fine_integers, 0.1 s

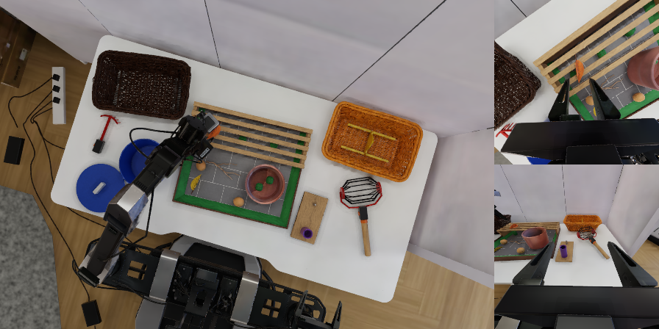R 119 -340 207, 100 -5 0, -5 -100 1, 98. L 495 118 140, 43 -25 -87, -51 -86 0, 38. Camera 395 -37 1415, 3 1 -100, 27 -96 0
11896,-33990,20718,21884,-378,21971,9820,49452,11826,13968,28079,-7772,7473,3841

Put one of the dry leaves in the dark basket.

11896,-33990,20718,21884,-377,21971,9820,50154,11208,11733,28063,-7769,7519,3992
